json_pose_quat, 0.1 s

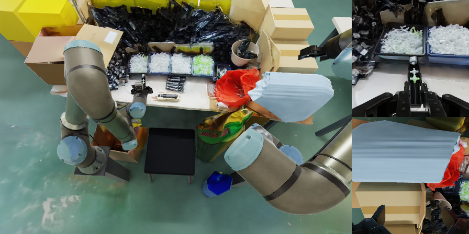R 378 -529 424, 48 3 -88, -1 100 3, 88. L 475 247 51, 86 9 -49, 10 -99 0, 21. Camera -189 0 972, 44 3 -90, 5 -100 -1
{"right": {"position": [0.378, -0.529, 0.424], "rotation": [0.246, -0.001, 0.969, 0.014], "gripper": 0.088}, "left": {"position": [0.475, 0.247, 0.051], "rotation": [0.027, -0.863, -0.045, -0.502], "gripper": 0.021}}

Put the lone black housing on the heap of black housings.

{"left": {"position": [0.473, 0.246, 0.059], "rotation": [0.001, -0.868, -0.056, -0.493], "gripper": 0.000}}
